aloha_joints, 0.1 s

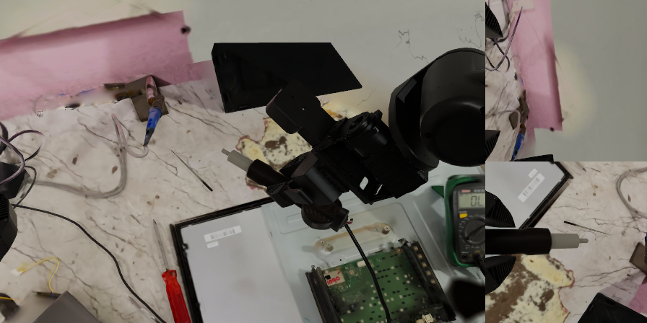R joints -108 -42 117 -111 -118 35 -25, 473 -64 94, 37 34 -87, 68 -74 0, 33. L joints -2 10 28 -147 -2 69 -46, 479 333 235, 94 -25 -25, -26 -96 -1, 94. Camera 158 71 729, 50 -11 -86, -22 -98 0
[-0.027, 0.173, 0.487, -2.561, -0.041, 1.198, -0.796, 1.00, -1.891, -0.728, 2.047, -1.930, -2.061, 0.614, -0.442, 0.34]

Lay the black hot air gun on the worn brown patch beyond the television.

[-0.027, 0.173, 0.487, -2.561, -0.041, 1.198, -0.796, 1.00, -1.897, -0.760, 2.044, -1.842, -1.820, 0.700, -0.151, 0.00]
